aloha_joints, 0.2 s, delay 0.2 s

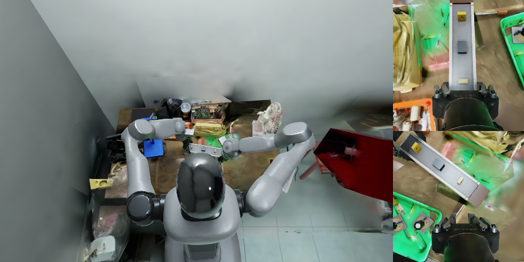R joints 24 49 -101 110 130 -25 42, 377 -165 79, 13 6 -99, 38 -93 -1, 30. L joints 161 77 -71 -63 -55 9 39, 504 34 25, -6 -25 -97, -97 26 0, 65. Camera -193 9 1502, 49 -1 -87, -6 -100 -2
[2.818, 1.345, -1.232, -1.101, -0.964, 0.162, 0.679, 0.64, 0.411, 0.849, -1.768, 1.920, 2.269, -0.428, 0.725, 0.30]

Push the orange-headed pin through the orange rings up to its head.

[2.820, 1.347, -1.234, -1.098, -0.966, 0.158, 0.683, 0.23, 0.329, 0.865, -1.714, 1.968, 2.478, -0.157, 0.912, 0.29]
